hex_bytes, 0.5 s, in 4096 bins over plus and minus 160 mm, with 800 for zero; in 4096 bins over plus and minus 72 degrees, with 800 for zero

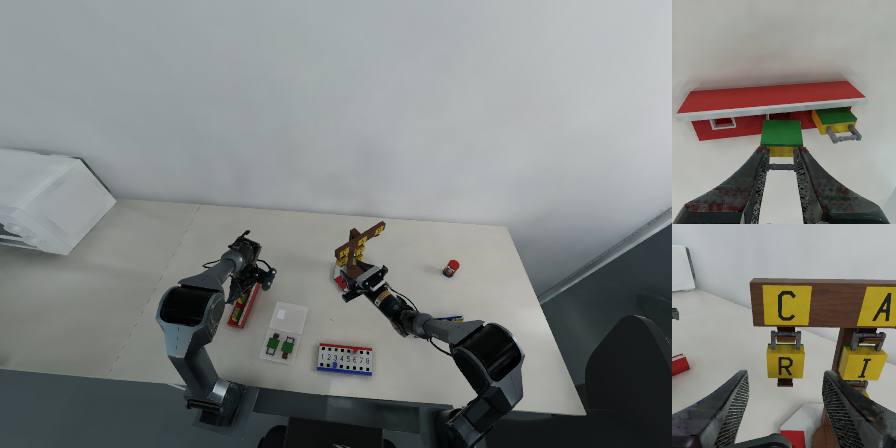R 64 733 417, -60 17 78, 80 0 61, 57. L -291 826 381, -28 95 -11, -19 -16 -97, 25. Camera 917, 2 78 63, 100 -2 0

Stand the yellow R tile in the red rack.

8008008008008008006B68057F38438598037E2D95
